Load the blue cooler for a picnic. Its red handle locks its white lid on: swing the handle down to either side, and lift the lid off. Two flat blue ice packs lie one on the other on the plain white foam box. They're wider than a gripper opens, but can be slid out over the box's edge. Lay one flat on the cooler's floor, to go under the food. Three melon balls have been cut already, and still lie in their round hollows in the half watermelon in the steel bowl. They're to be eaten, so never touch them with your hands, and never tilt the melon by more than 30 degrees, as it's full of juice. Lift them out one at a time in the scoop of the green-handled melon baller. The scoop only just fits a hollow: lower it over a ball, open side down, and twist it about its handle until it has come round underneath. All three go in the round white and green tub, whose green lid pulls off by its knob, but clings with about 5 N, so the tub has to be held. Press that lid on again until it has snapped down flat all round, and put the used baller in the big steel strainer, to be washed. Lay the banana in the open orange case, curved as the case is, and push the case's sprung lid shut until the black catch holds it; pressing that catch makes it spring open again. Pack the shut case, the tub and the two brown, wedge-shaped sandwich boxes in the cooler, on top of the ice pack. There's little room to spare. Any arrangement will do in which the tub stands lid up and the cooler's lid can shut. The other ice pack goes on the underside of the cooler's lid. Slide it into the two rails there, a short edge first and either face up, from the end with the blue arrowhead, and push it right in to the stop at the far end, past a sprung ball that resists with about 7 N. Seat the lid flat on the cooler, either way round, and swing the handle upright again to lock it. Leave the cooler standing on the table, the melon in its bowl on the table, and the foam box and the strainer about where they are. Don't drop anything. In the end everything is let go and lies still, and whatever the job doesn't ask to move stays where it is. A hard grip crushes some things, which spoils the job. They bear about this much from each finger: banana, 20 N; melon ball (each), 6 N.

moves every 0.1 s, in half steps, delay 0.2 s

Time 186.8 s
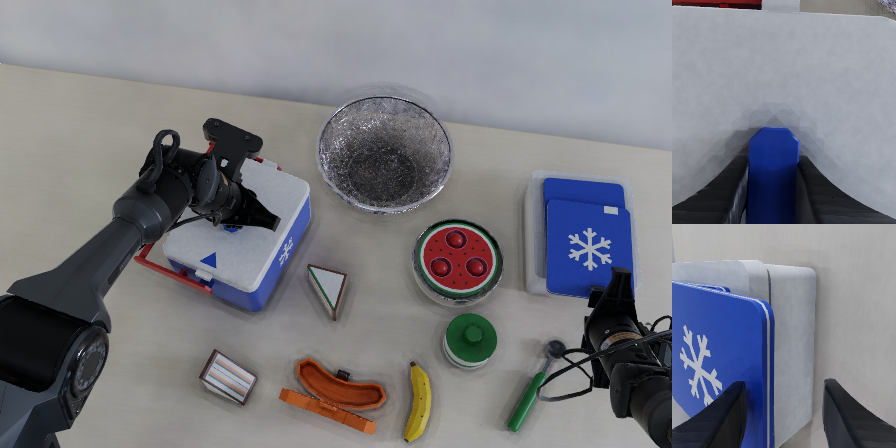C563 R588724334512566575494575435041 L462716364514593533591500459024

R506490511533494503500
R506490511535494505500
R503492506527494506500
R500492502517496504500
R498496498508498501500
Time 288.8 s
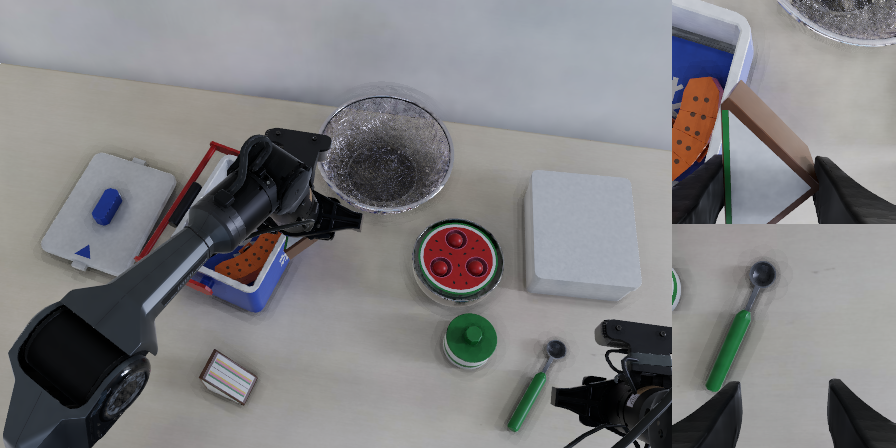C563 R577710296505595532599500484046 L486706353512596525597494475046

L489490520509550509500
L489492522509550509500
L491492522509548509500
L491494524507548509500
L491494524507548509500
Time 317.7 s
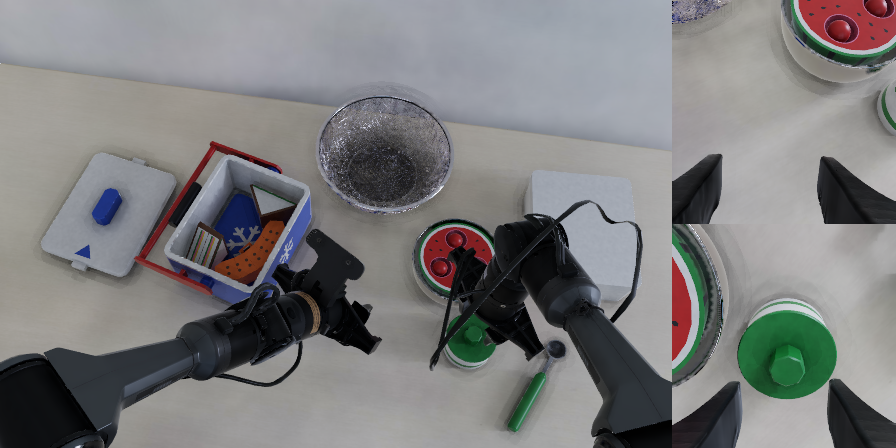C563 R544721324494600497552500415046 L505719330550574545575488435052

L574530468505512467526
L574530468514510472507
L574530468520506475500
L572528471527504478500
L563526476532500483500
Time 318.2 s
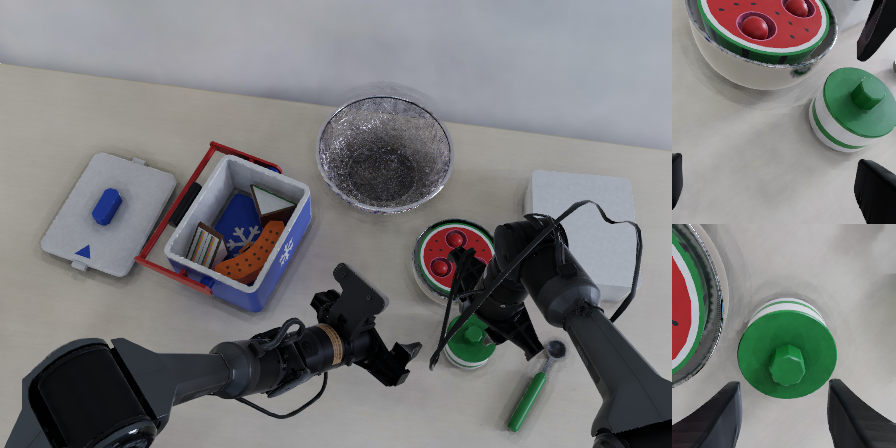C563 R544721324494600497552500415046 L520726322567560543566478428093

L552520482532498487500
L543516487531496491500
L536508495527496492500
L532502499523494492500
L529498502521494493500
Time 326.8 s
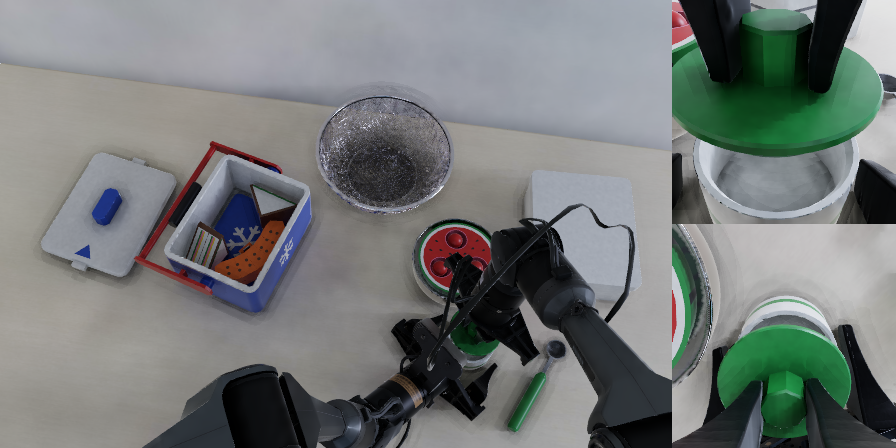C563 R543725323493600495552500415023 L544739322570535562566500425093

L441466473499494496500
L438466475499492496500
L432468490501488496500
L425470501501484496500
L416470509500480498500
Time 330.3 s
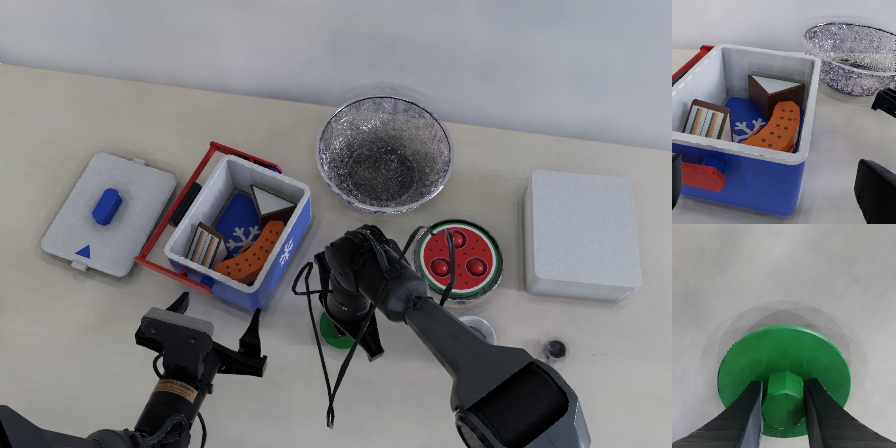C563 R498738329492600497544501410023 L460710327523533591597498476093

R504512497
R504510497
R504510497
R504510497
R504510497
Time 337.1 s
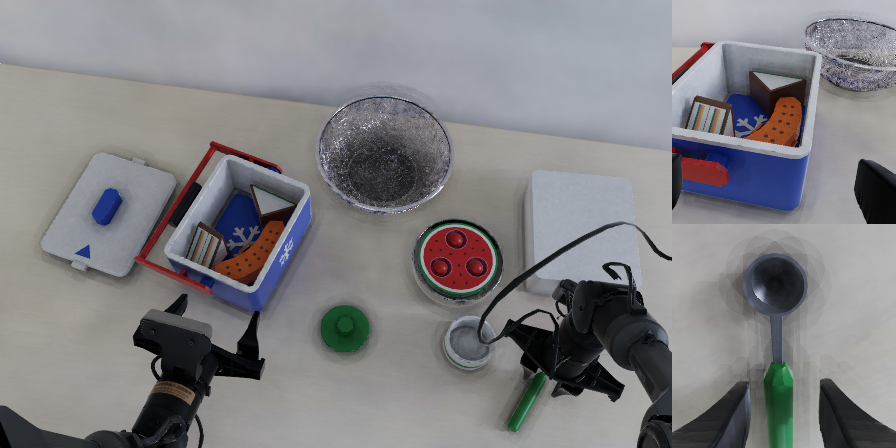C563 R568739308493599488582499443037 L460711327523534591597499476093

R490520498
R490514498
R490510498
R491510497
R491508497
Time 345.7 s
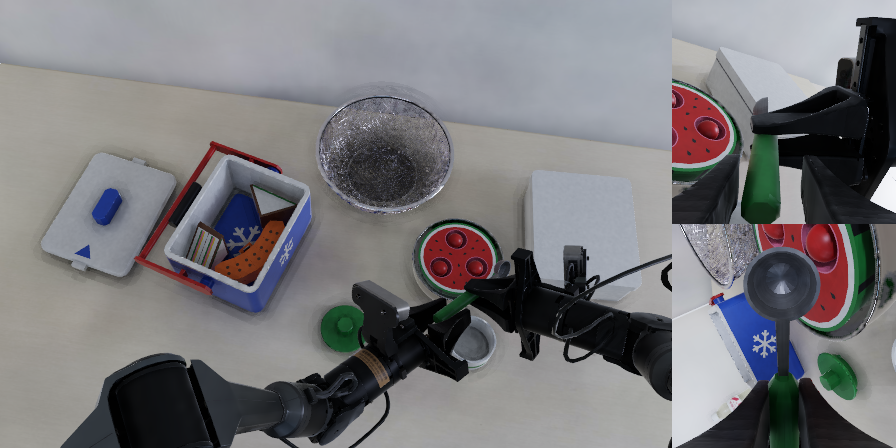C563 R540712333424547546519583447016 L537708324576518562561447440034

L497506505498500502482
L499504504498500502483
L500502502498500500487
L500500500500500500488
L500500500500502500493
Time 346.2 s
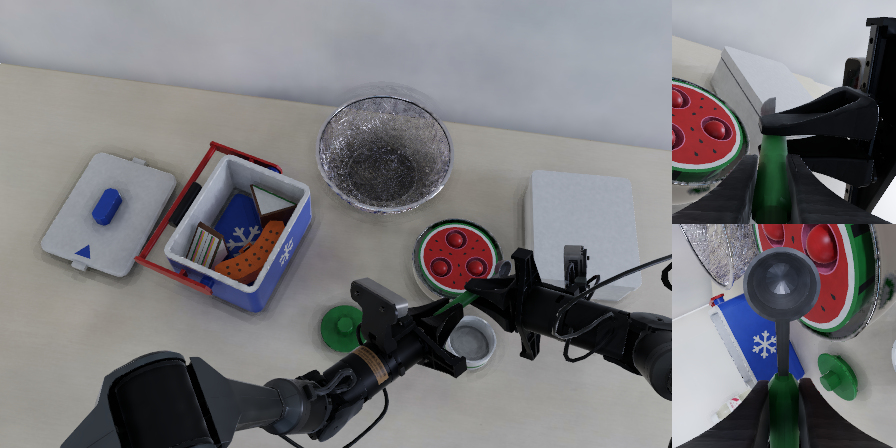C563 R540712333425547546519583447016 L536708326576519562561447441016

L500500500500502500493
L500500498500500500493
hold
hold
hold
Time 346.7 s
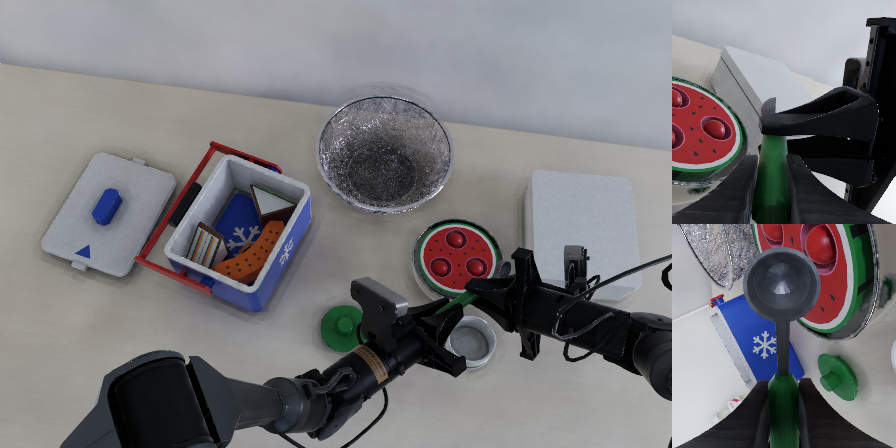C563 R540712333425547546519582446016 L536708326576519562561447441016

R498500500502500500526
R498500500502500500526
R500500500500500500517
hold
hold
hold
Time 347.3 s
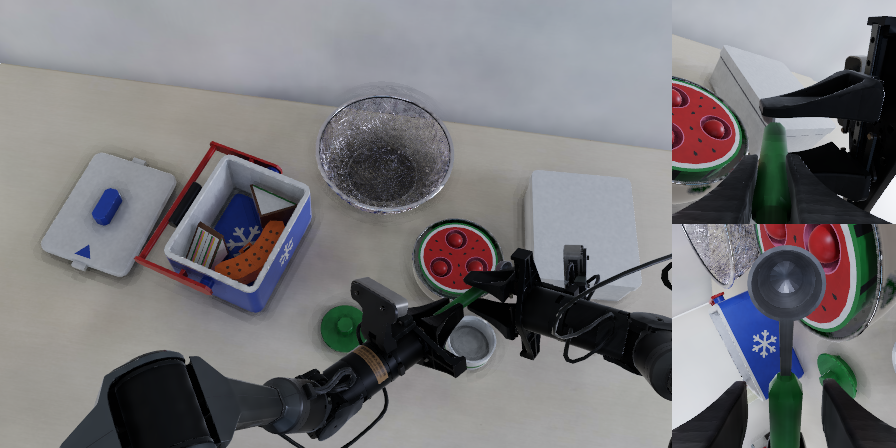C563 R540712333424547546520583448040 L536708325576519562561447441016

hold
R524490486 L495500507512504510490
R548476472 L490502512523506521490
R542480473500502500500 L490502512519504517490
R549496462497504494500 L488502512521506519490
R555510451494506489500 L486500512521506519490
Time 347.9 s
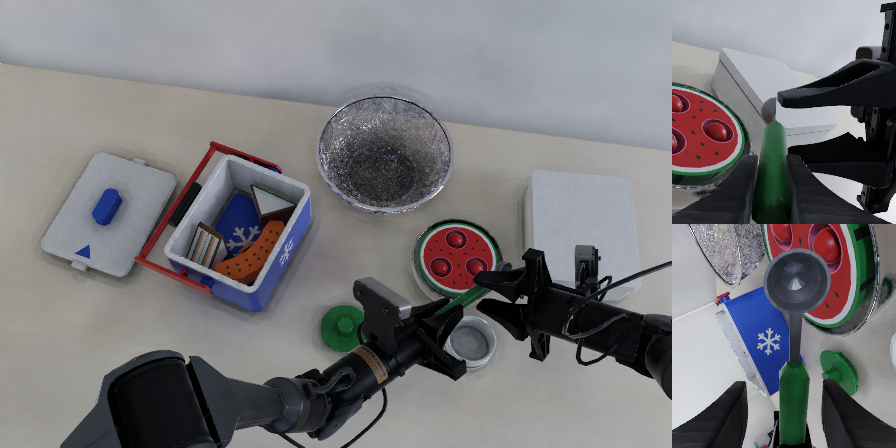C563 R545708331425546547519584448040 L536709326576519562563456436016

R559514449494508487500 L486500512523508521490
R562520444494510485500 L486498514523508521490
R564526442493510481500 L486496514526508522490
R566528443493510479500 L486496512526506522490
R570532443494512477500 L486496512526506522490
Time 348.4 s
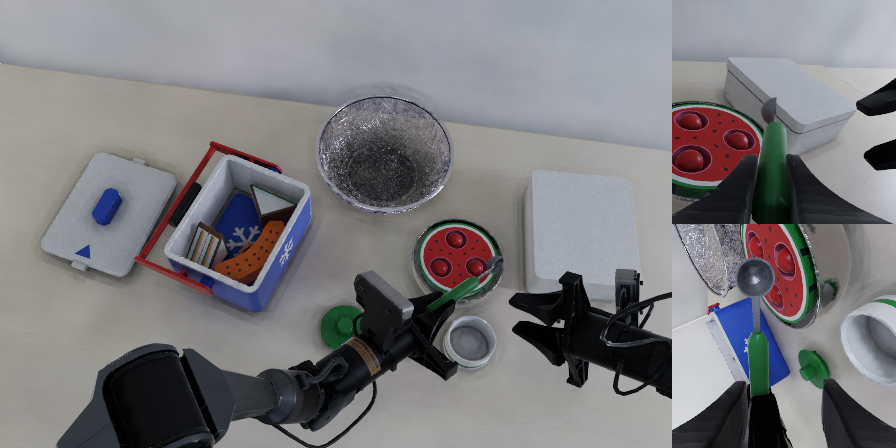C563 R556709322431553550522581445040 L533710328576521561564475428016

R572534442494512477500 L486498512526508522490
R570534443494512477500 L486498514523508521490
R570532441494512477500 L484498515528508524490
R572532440494512475500 L482498517531508528490
R552526456495508481500 L486496512523506521490
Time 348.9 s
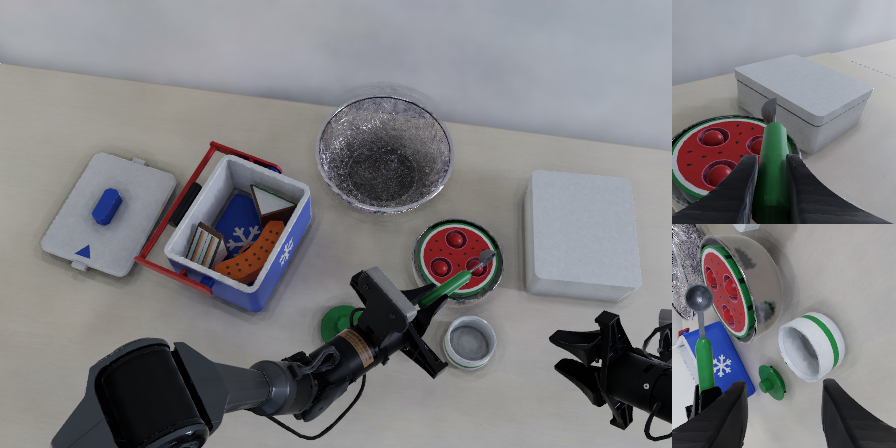C563 R569713311443563554527576441040 L531710331576522561563499422016

R529518475496504488500 L484496513524508523490
R512512488497500494500 L482498515528508526490
R507510493 L480498517535510529490
R507510493 L479498519535510531490
R507510493 L479498519535510531490
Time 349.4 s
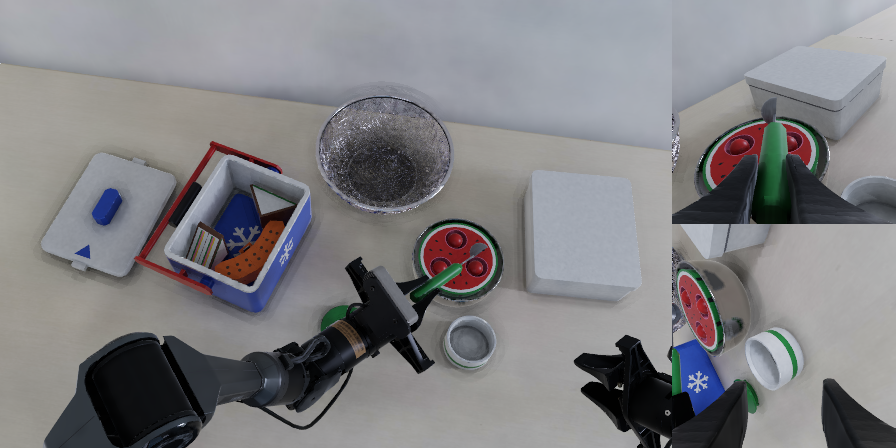C563 R574715306449567554531573439040 L528711334576523561556525421016

R505508495 L481496519537510533490
R504506497 L481498519537510533490
R502504498 L481498519537510533490
L479498519535510533490
L479498519535510531490
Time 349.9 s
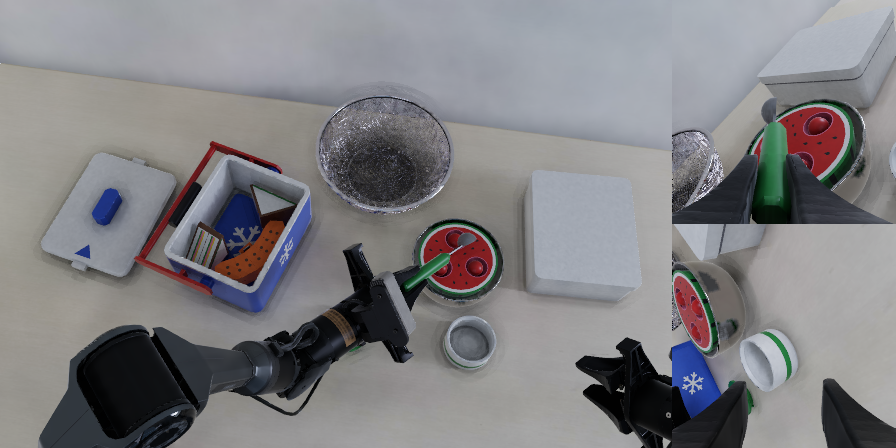C563 R575716306450568554532572439040 L524712338575525562541556428016

L484498513523508521490
L491504509512504512490
L497506509505502507490
L500510510503502506490
L502514512
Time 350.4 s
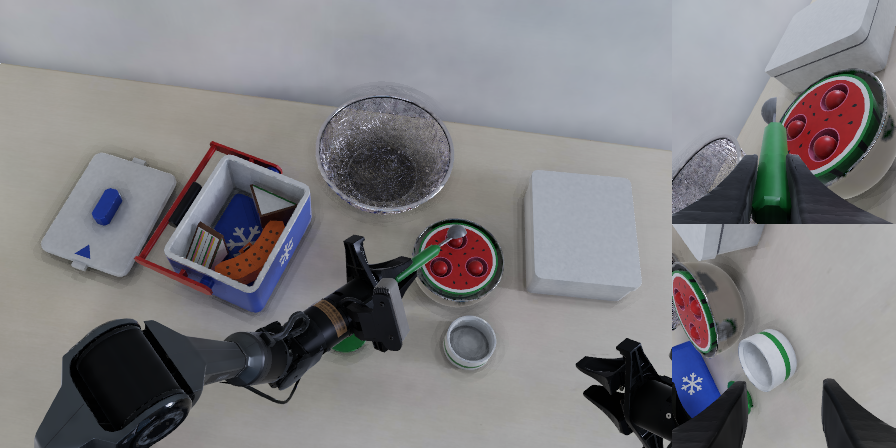C563 R575716306450568554532572439040 L522712340574526562528572436016

L504514514501500504490
L504508514
L504502512
L501500508
L501498508
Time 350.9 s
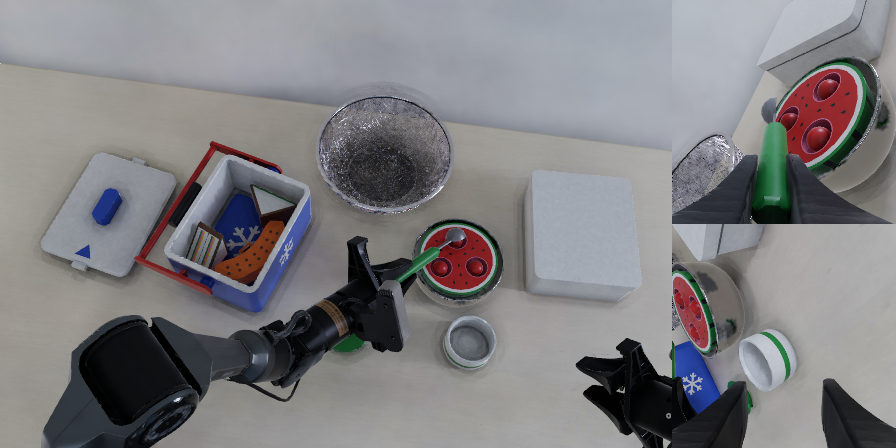C563 R575716306450568554532572439040 L522715341574528561525573436016

L499498508
L499498508
L501498506
hold
hold
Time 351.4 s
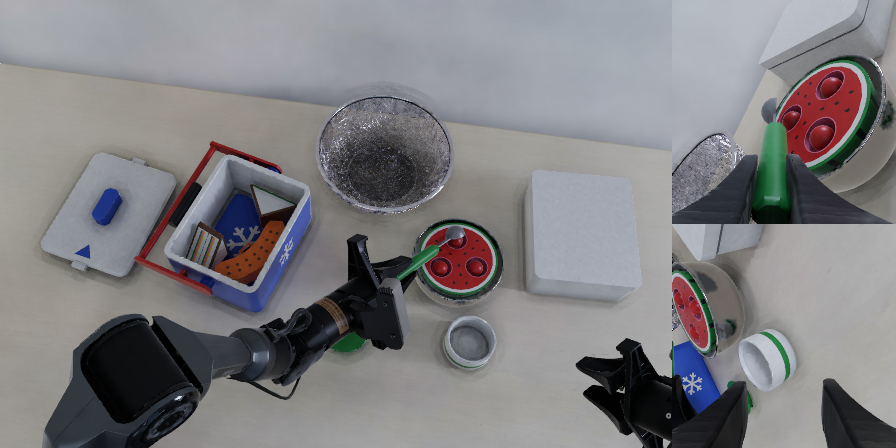C563 R575716305450568554532572438040 L522715342574528562525573437016

hold
hold
hold
L502498498498500502490
L506498497
L506504497
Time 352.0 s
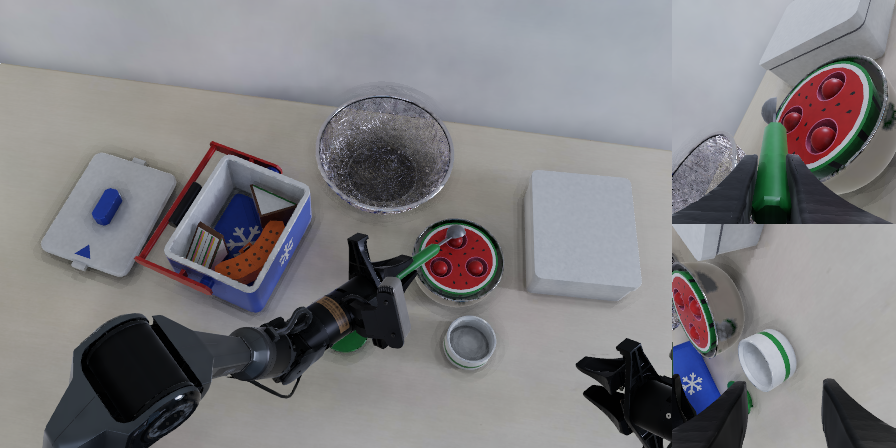C563 R575716305450568554532572438040 L522715342574528561525573436016

L504506499
L502512500500502502490
L502514500
L502512502496500499490
L502512502493498497490
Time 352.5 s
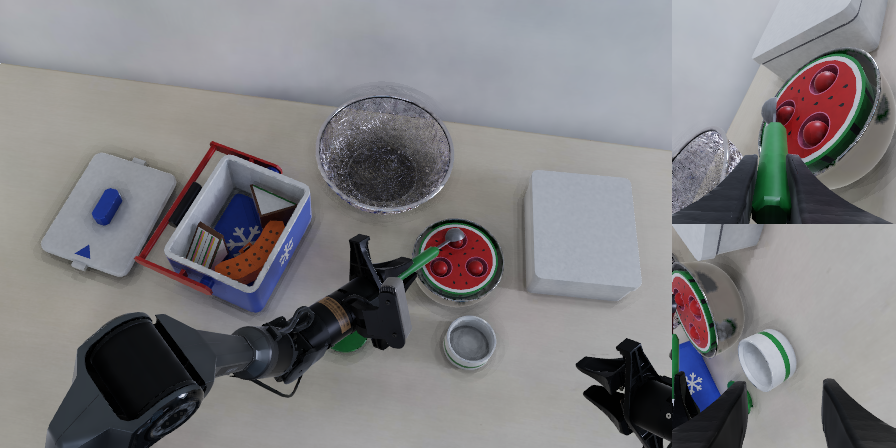C563 R575716305450568554532572438040 L523718342573531561524572435016

L502510502487494492490
L500510502482492487490
L500508502477490481490
L498504502475488480490
L500502500481492485490
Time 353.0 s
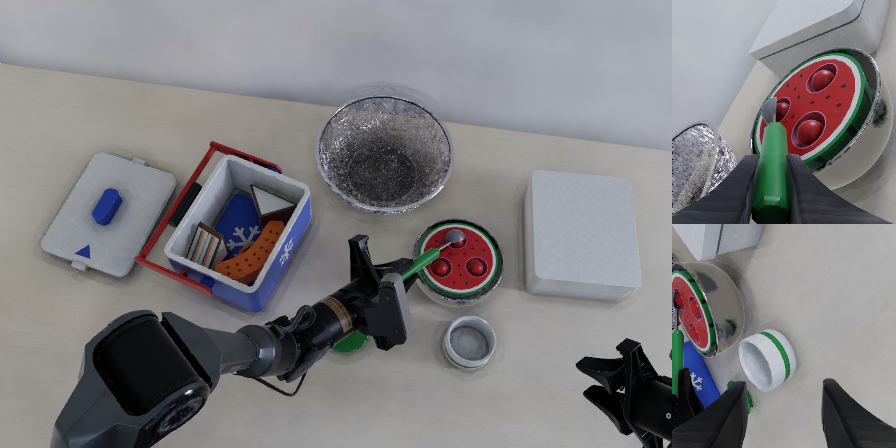C563 R575716305450568554532572438040 L523720343573531561530565430016

L500500500491496491490
hold
hold
hold
L498500500472488476490
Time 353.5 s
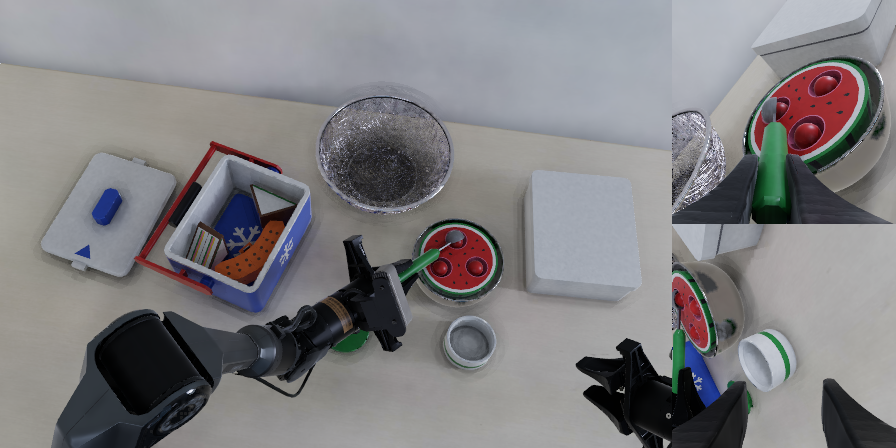C563 R575716305450568554532572438040 L523720343573531561537557427016

L498500500444478452490
L498500502423470435490
L498500502416466430490
L498502500416466430490
L498502500416466430490
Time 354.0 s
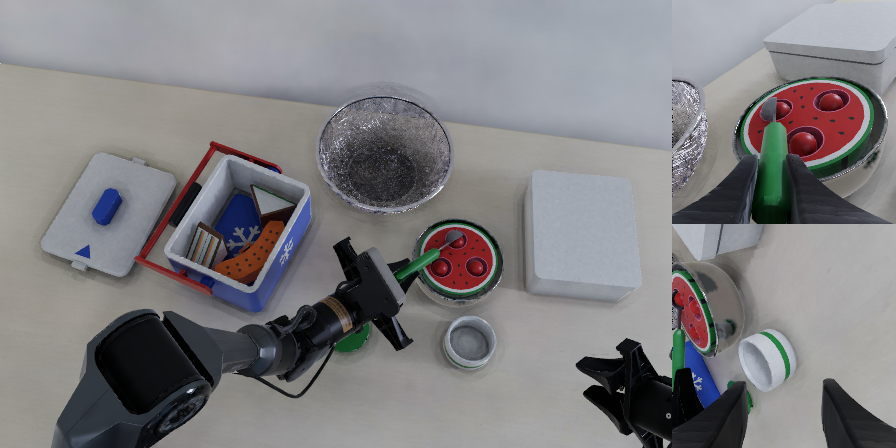C563 R575716305450568554532572438040 L523719343573531561561514422016

L496502501416466428490
L496504501416466428490
L498506500416466428490
L498506498416466430490
L498504498437476447490
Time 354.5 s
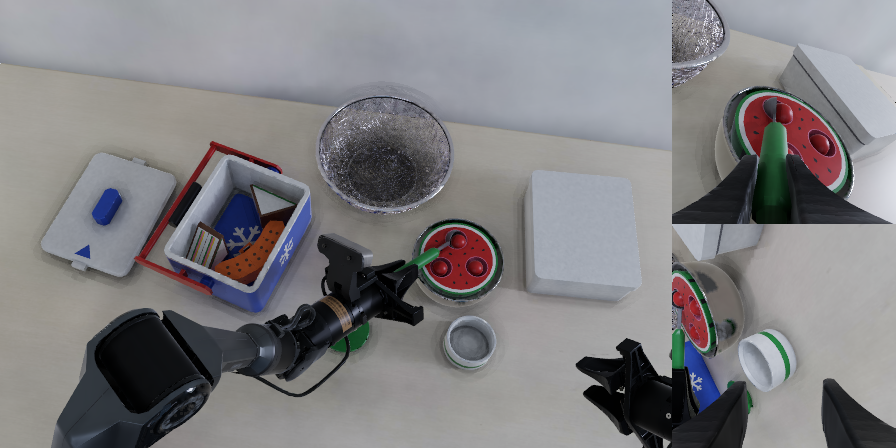C563 R575716305450568554532572438040 L523718344572531563566440455016

L498504498458484466490
L499494496474490476490
L499484496478492477490
L499474494478492473490
L497464492477490471490
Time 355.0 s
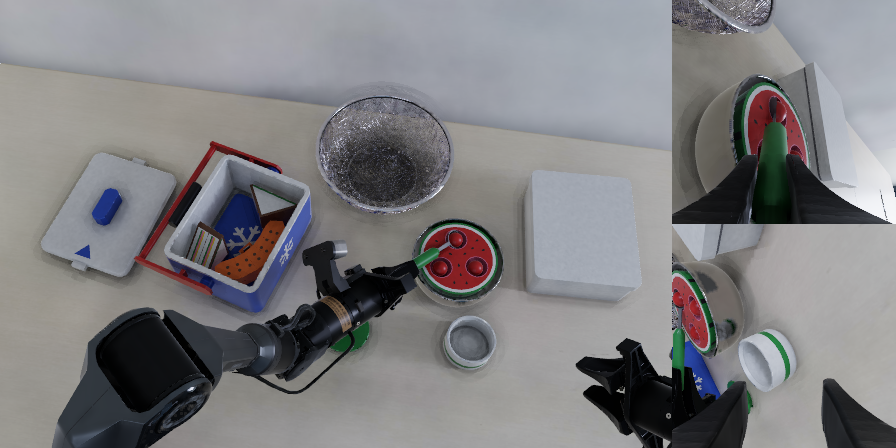C563 R575716305450568554532572438040 L523718344571532563548413489016

L497454482477494471490
L494450473480496473490
L498460446488506488490
L504470422496514503490
L508484430501516508490
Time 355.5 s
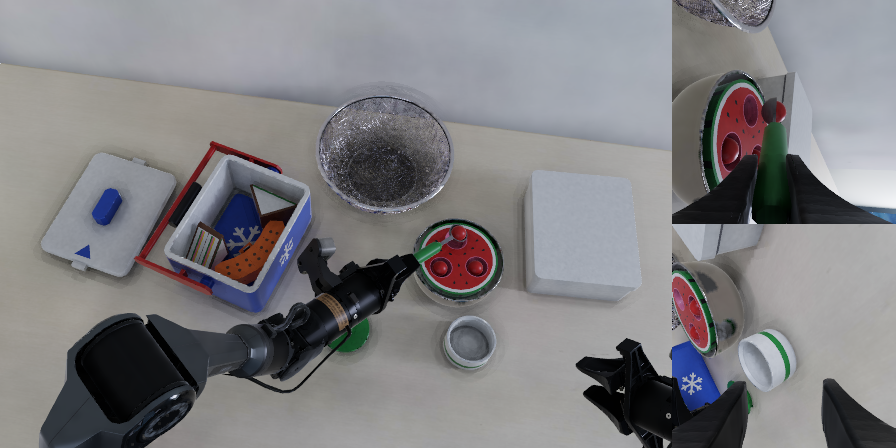C563 R575716305450568554532572438040 L522710342573528562531405506016

L507490426502518514490
L506490420504520516490
L504492431506518515490
L504504433506518513490
L503516437506516513490
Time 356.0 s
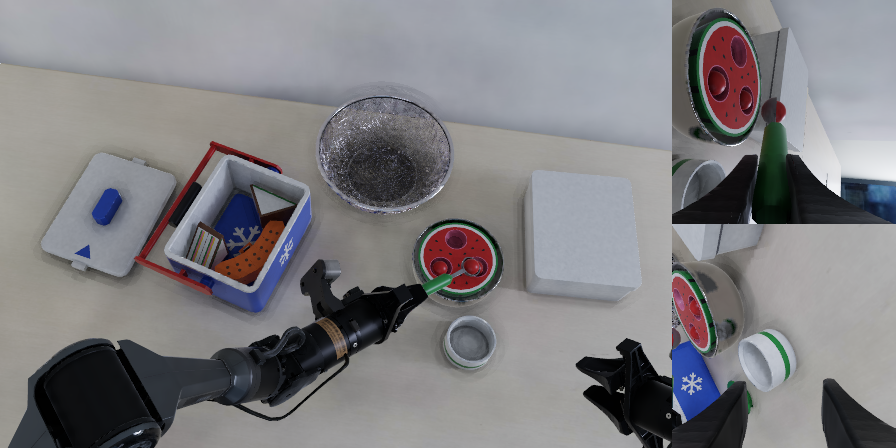C563 R575716305450568554532572438040 L524706327578533554537407503016

L501522439504516514490
L500518449506514511490
L499518464505510507490
L498518472505508505490
L499518478505506505490
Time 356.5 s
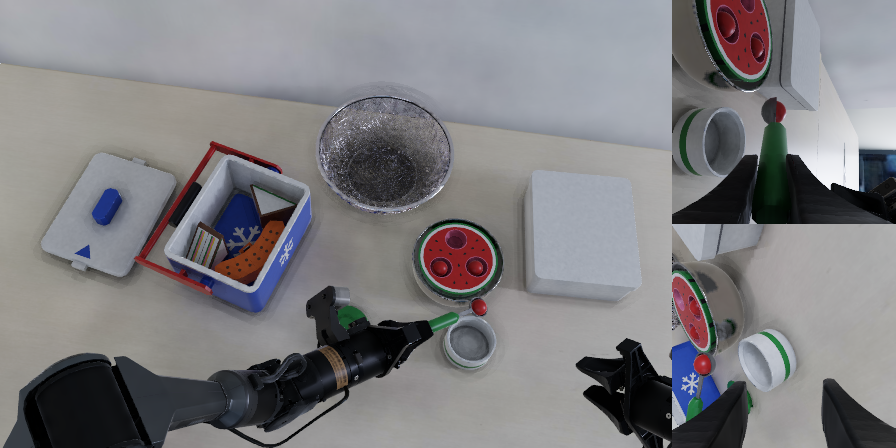C563 R575716305450568554532572438040 L525710318580537547543410499016

L499518482505506503490
L499520482505504503490
L498520484505504503490
L497518482505504503490
L498514486505504503490
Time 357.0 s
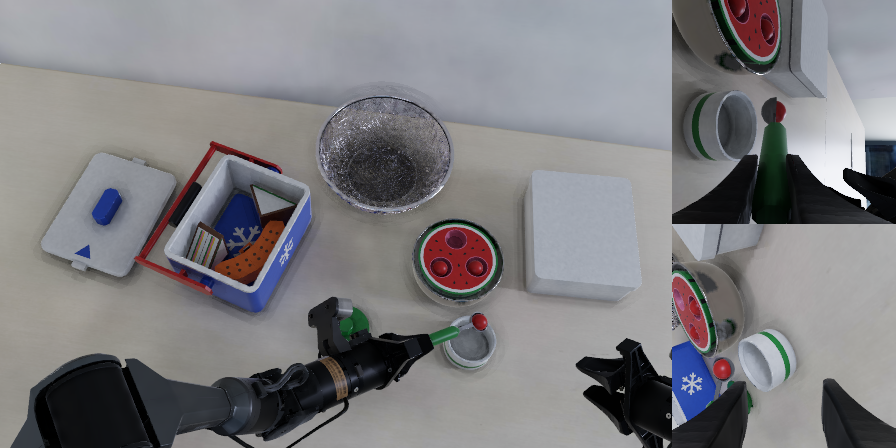C563 R575716305450568554532572438040 L526713315581538545544410498016

L497510490
L497506492
L495504493
L495504493
L497504492
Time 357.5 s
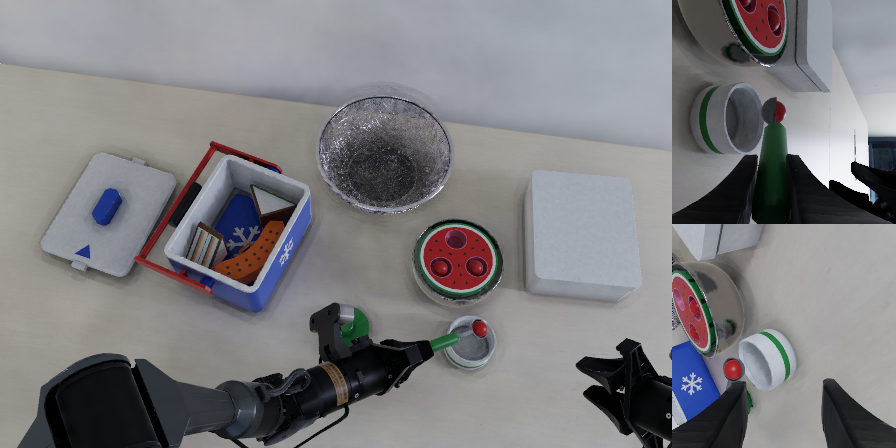C563 R575716305450568554532572438040 L526715314581539544544410497016

L497504494
L497502496
L498502498
hold
hold
hold
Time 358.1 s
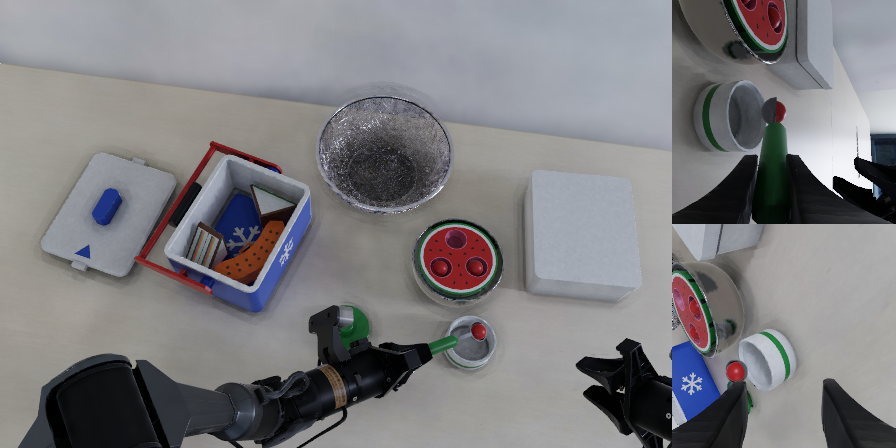C563 R575716305450568554532572438040 L526715313581539544545411495016

L500508500511504506490
L500514500522508511490
L498524502533514517490
L499530504537516519490
L499526504540516520490
L499520504541516520490
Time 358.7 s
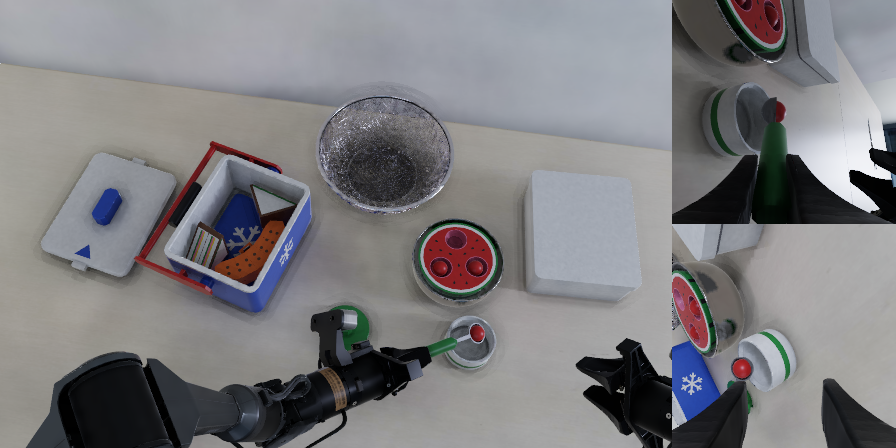C563 R575716305450568554532572438040 L526719313581538544551417479016

L499510504568528534490
L499504504592540549490
L499500504610548560490
L497500505617550563490
L497500505619550565490
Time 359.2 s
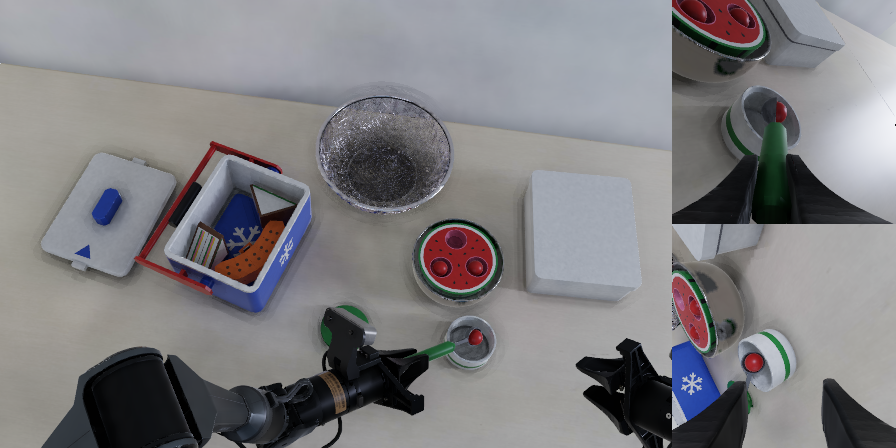C563 R575716305450568554532572438040 L526722312582537544557455431016

L497500507619550565490
L497500505619550565490
L499498504619552565490
L502494500593540551490
L505490495566528534490
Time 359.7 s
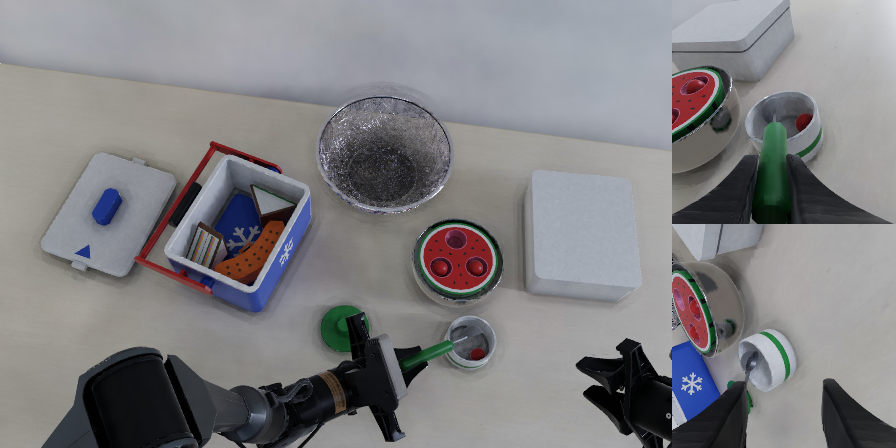C563 R575716305450568554532572438040 L525723312582537543523548415016

L505474495533514517490
L504456497513506508490
L496438511504498501490
L487428522502494498490
L475444546503486493490
